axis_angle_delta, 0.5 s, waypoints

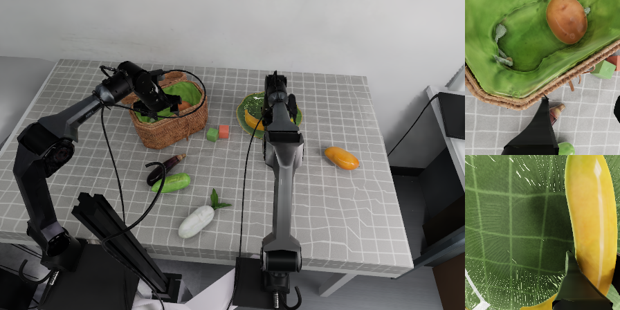R 512 -261 35, 12 2 -99, -99 -12 -12, 34. L 409 71 175, 32 -13 -94, 12 -98 18, 67. Camera -231 -202 897, 57 5 -82, 9 -100 0

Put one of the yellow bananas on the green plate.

right position: -0.1 0.0 -0.4; rotation: -0.17 0.74 0.65 0.7; gripper: 0.0
left position: -11.5 -1.7 -4.4; rotation: 0.24 -0.01 -0.97 44.7; gripper: 6.6
